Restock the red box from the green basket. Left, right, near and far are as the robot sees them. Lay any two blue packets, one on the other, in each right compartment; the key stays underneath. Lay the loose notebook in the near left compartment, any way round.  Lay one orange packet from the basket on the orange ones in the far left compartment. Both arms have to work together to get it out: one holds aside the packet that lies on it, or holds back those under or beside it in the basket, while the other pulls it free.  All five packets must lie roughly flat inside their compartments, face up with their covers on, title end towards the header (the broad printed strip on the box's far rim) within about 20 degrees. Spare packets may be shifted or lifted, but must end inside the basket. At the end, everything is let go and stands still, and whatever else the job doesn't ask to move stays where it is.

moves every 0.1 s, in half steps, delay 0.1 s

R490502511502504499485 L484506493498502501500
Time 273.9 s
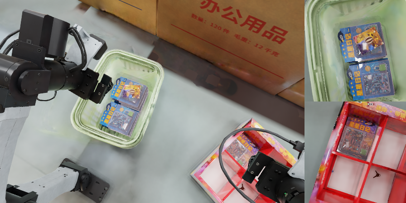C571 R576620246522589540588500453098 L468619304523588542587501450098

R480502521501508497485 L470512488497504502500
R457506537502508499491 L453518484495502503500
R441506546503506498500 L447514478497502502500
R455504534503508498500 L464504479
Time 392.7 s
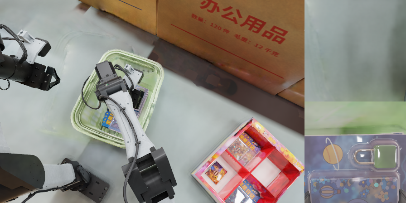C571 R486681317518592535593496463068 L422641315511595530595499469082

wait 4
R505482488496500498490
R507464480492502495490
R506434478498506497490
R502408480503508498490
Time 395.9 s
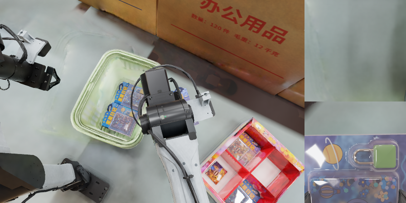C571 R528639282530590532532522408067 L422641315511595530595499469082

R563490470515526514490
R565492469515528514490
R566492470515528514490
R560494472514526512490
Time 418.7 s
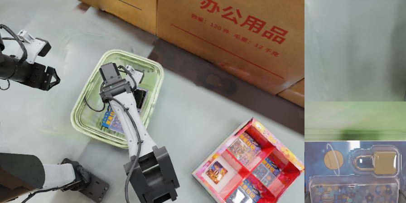C571 R488684318515592536595496470068 L422641315511595530595499469082

R502500499500500500489
R502500499500500500490
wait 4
R505482488496502498490
R508464479492504495490
R505434476495508496490
R499408479502510499490
R494392482510516501490
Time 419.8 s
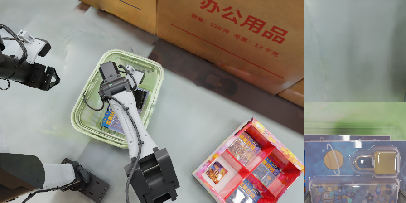C571 R489680315517593532595493469067 L422641315511595530595499469082

R494386478515518503490
R491374473518520503490
R488360468522522506490
R491346468526524508490
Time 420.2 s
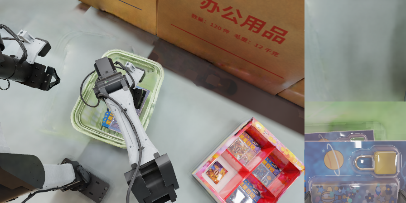C571 R488670312520593532592493461067 L422641315511595530595499469082

R498344464527526510490
R510350457524528509490
R519356454524530509490
R538360447523538512490
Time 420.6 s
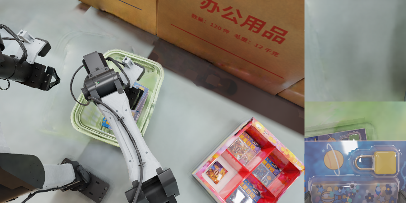C571 R488653308521590537587500451067 L422641315511595530595499469082

R554358442524544516490
R570370445527548521490
R579386449529550525490
R566418463523540519490
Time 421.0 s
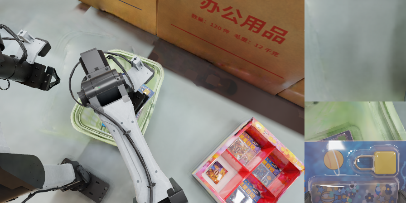C571 R496639300522589539576510435067 L422641315511595530595499469082

R563444470520538518490
R560466472517536518490
R555478467514532515490
R561472469519534517490
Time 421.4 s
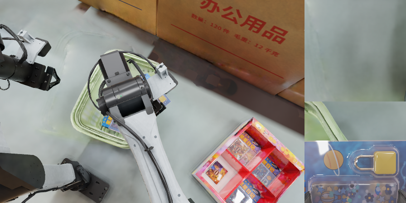C571 R508637294525590536562514423067 L422641315511595530595499469082

R562468468522534517490
R560472467520532518490
R562474468520532518490
R563480470517534518490
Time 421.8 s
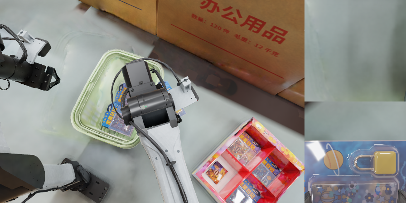C571 R518637289527590535550518415067 L422641315511595530595499469082

R560486467516532516490
R561488466516532516490
R562490463516532516490
R560488467516530516490
